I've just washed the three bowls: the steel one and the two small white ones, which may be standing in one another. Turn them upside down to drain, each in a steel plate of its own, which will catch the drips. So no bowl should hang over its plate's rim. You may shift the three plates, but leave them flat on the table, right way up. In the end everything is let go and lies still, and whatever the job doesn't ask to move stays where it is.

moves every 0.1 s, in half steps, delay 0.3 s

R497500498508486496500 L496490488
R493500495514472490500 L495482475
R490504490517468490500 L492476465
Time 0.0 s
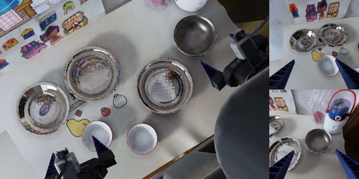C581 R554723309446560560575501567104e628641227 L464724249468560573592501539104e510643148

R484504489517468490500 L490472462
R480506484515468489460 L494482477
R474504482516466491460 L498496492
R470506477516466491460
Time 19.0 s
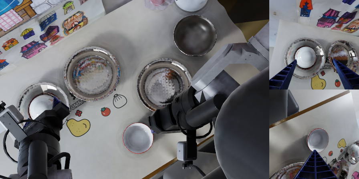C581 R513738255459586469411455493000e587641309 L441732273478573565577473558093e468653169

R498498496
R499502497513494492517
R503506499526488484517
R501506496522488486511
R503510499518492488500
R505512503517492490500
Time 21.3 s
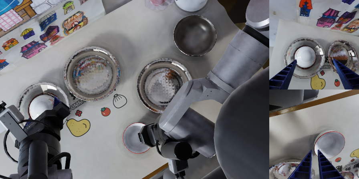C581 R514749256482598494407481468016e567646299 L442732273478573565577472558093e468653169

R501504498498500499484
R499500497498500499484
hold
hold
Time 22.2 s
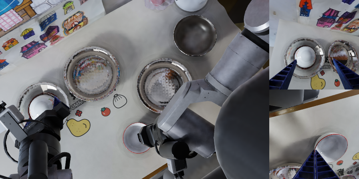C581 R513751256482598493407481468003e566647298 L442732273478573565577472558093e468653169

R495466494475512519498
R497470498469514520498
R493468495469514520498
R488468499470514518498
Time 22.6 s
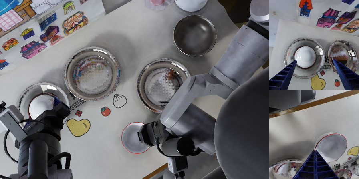C581 R513745255477597488407475472003e570645302 L442732273478573565577472558093e468653169

R488470499470514518498
R485472504471514521498 L505484496511500488500
R485474504469514520498e536484515 L511466495520502475500
R484474509470514518498e525484513 L516464487521502470500
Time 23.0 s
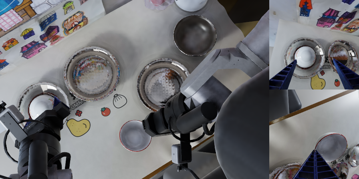C581 R511739255462588470410457489003e583641308 L442732273478573565577472558093e467652169

R483476510473512518498 L527466485521502470500
R483478510473514518498 L540474477521502470511
R483478510470516518498 L546476476521502470511
R480478511470516518498 L551480472521502470506
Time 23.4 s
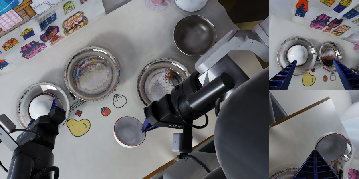C581 R507733256446572457418444509003e591639311 L445726272491566575570451552093e458644164

R482480512471514517498 L554478472522504472500
R483480507470514518498 L559484468521504470500
R480478508472514519498 L559484471519504472500
R483480507471514517498 L560484473521504470500
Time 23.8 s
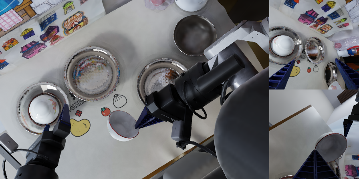C581 R502727258431553450429437531003e593640310 L455719267506553585556428541103e448633163

R483478507470512518498 L557482474521502470500
R485480504470512518498 L552484478519502472500
R488484504475512515498e500534461 L544486482520502475500
R492490502483510510498e504526469 L530492489513502485500
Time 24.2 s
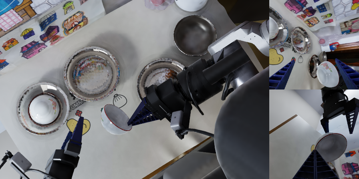C581 R497721259420530448443436552003e593644306 L468715261518535592537411527103e445631166

R489486505485510511498 L523492494510502485500
R491484503483508510498 L521486498514500483500
R493488503484508509498 L519490496513500485500
R494490501487506508498 L515494496508502488500
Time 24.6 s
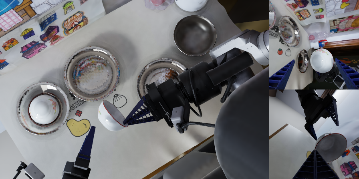C581 R495718260414513451454441566003e591649299 L476712257524521595522404516103e448636167

R492484497481508514498 L516486501513502482500
R490476498473514518498 L519476508522502472500
R496488499484510509498 L513488506513502485500
hold
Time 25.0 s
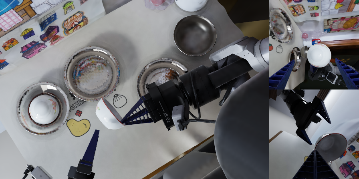C581 R493714260411500454462445575003e589653294 L480710256526510596509401507103e451641168

R499500504
hold
hold
hold
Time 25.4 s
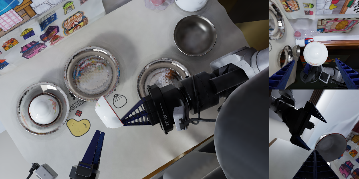C581 R492712260409491459468451581003e587656289 L482708257527500596500400500103e454645171

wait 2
L514498519500496500500
L527496538500492500500
L530494538501494498500
L523498530
L516500523
L511498520
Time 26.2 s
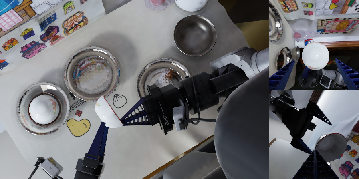C581 R492712260409491459469451581003e587656289 L485707262524500597501400500103e456646172

L506500512
L504500508
L502500504500498500467
L501500503500498500467
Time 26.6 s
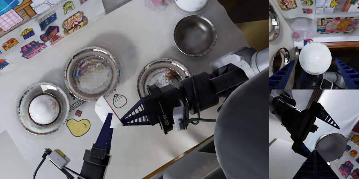C581 R492712260409491459469451581003e587656289 L489707267524500597501400500103e457648173

L500500500499500497481
L501500498499500497488
L501500498500500500488
L501500498500500500488
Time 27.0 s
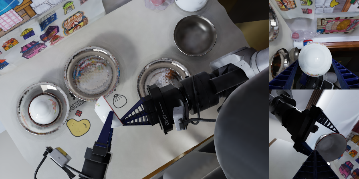C581 R492712260409491459469451581003e587656289 L489707268523500597501400500084e457648173

R500500500500500500514
R500500500500500500510
R500500500500500500506
hold
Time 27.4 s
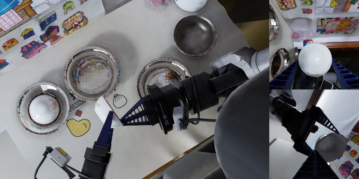C581 R492712260409491459469451581004e587656289 L489707267523500597500400500084e457648173

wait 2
R515502506
R530504513
R546508518 L498502503493504514490
R552510519 L495504507487506530490
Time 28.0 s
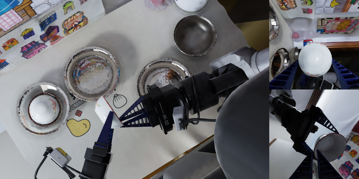C581 R492712260409491460469451581012e588656289 L489707267523500597500400500084e457648173

R537512516506504485500 L490502515486506534490
R520512509513510470500 L492506519484506533490
R519498511512512469500 L485510526486506534490
R526498515511512471500 L482514529487508532490
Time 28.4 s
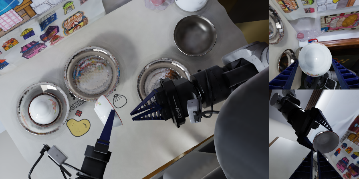C581 R501714264408493460469450581012e593654291 L489708268526510596515401506084e454644171

R537506528513514470510 L479518534484508533490
R543508532513514470510 L478520538486506534490
R547512537511514471505 L478520538488506531490
R549514541512512472500 L479526537487506530490
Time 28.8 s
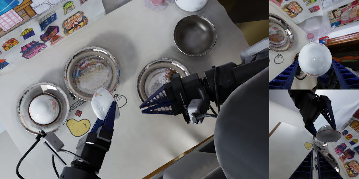C581 R506716269407520470464450578014e610645299 L486712273526528592540410516084e451640169

R534508528508508481500e552488468 L483516527492504521490
R534508528507508483500e546492461 L485514526492502519490
R546518542510512478500 L482530526487504525490
R543516537509510480500 L484518530492504521490
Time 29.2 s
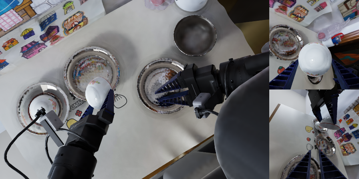C581 R516720277411542481460450577021e624639296 L482718280522543588560423522084e452643170

R541514536509508480500 L483522527492504521490
R548516543512510476500 L480528532490504525490
R544516538509510480500 L482522529491504520490
R541516536509510480500 L481524528491504523490
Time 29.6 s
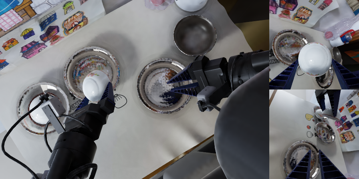C581 R524723285417555490458452577021e632637288 L479723285517552583572436525084e457647173

R548522543512510476500e513496482 L479530530489504526490
R541518536508508481500e508494491 L486524527491504520490
R542518534510508478500 L485526526490504525490
R549524539513512475500 L483534525487506530490
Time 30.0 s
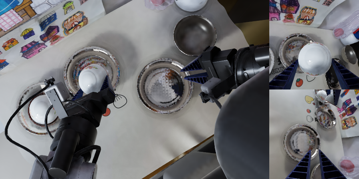C581 R534727293428569500456453576021e637637281 L476729290510561578583452527084e461653178

R536516530508510481500 L491524520492504519490
R532516527509508480500e494510491 L489524516491504520490
R534518528510510478500 L490530515487504525490
R526516523508508481500 L493522517491504520490
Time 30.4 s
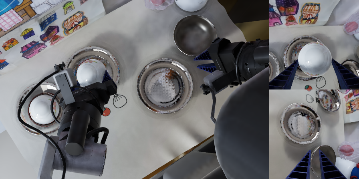C581 R543731301440579511453454576021e638638277 L474735295502568573592470526083e467657185

R522516518508508481500 L493522510492504519490
R517514517508508481500 L495522507491504520490e531512522
R514512512507506486500 L501520506491504516490e530510521
R512510511505504489500 L498516503494502513490
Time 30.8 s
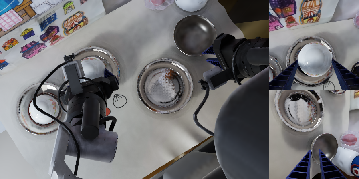C581 R550735307454587520451457576021e636641275 L472741298492573568596486525083e472660191

R511510505503504492500 L494510501496500509490
R505508506504504491500 L498504503
R508510503505504486500 L494500501
R505510503506504487500 L496498502e485496504
